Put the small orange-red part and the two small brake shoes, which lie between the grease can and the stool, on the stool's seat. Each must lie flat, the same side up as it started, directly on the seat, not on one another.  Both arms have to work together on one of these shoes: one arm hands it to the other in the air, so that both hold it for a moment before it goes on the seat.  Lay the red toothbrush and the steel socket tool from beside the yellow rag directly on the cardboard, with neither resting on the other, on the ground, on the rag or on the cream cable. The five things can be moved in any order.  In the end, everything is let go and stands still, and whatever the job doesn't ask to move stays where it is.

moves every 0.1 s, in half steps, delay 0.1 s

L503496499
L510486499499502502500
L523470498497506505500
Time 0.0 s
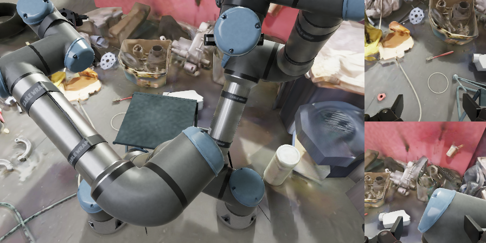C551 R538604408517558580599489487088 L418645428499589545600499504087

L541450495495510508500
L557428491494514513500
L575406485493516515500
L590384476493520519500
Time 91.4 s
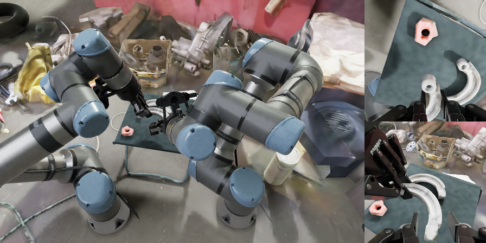C551 R492659380475565572595500532047 L476664391536593511472500596024

R499510513
R499510513
R498508511
R498508511
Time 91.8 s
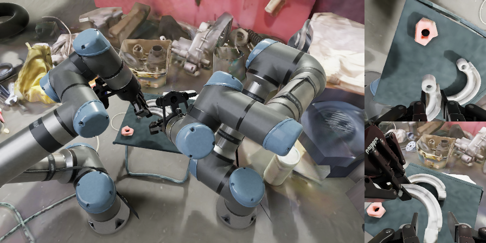C551 R491660382475565572595500532047 L476664391536593511472500596024

R499506509
R499506509
R497506508
R499506506
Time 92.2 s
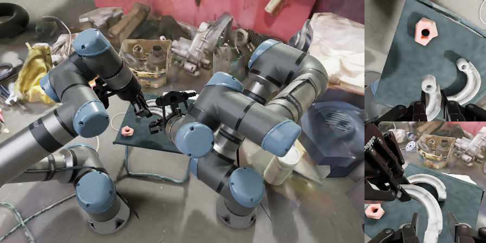C551 R491661383475565572595500532047 L476664391536593511472500596024

R499506506
R499506506
R499506506
R499506506
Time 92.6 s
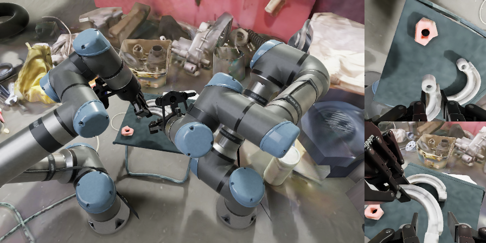C551 R491661383475565572595500532047 L476664391536593511472500596024

R499504506
R497504508
R499504509
R499504506
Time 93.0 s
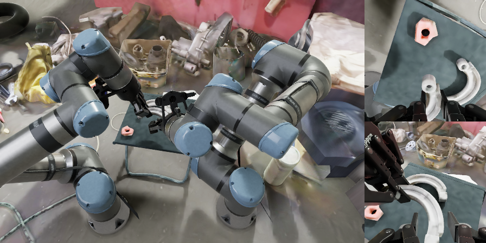C551 R491662384475565572595500532047 L476664391536593511472500596024

R500504504500500500460
R500502504500500500460
R501502503500500500460
hold
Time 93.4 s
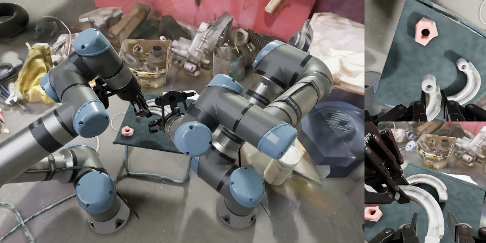C551 R491662384475565572595500532042 L476664391536593511472500596024

R502500501500500500464
R499500502500500500475
R500500500500500500475
R500500500500500500475
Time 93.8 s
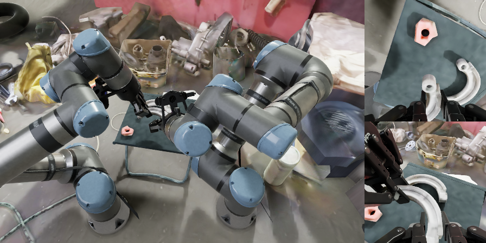C551 R491663385475565572595500532025 L476664391536593511472500596024

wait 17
L500500500500500500522
L500500500500500500522
L500500500500500500522
L500500500500500500522
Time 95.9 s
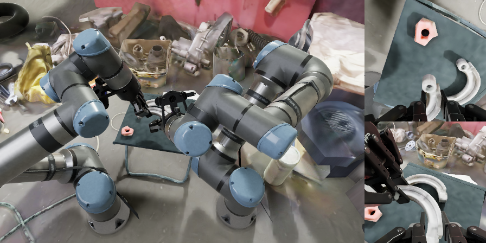C551 R491663385475565572595500532025 L476664391536593511472500596024

L500500500500500500521
L500500500500500500505
hold
hold
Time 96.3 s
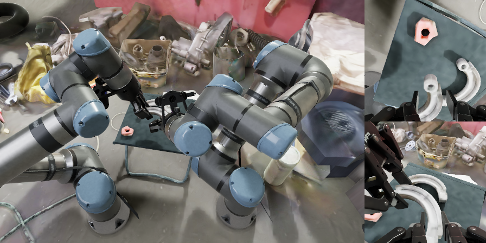C551 R491663385475565572595500532025 L476664391536593511472500596046

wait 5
R499510502
R499520502
R499526502
R502528501
R502528501
R502526501
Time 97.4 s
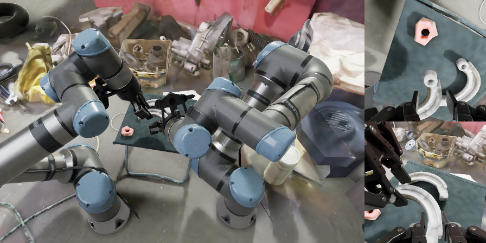C551 R491665385475565572595500532025 L476664391536593511472500596046

R500526500
R500524500
R500522500
R500520500
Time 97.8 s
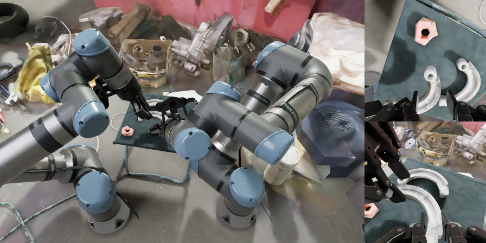C551 R491668385475565572595500532025 L476664391536593511472500596046

R500518500
R500516500
R500514500
R500514500
